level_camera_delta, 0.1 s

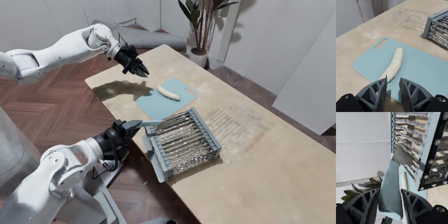R -109 517 363, 66 26 71, -26 96 -12, 29. L -108 565 696, 76 62 -21, -26 0 -97, 17. Camera 679, 0 78 63, 100 0 0

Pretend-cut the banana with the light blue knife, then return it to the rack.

R510513504501501499471 L500500500500500500499
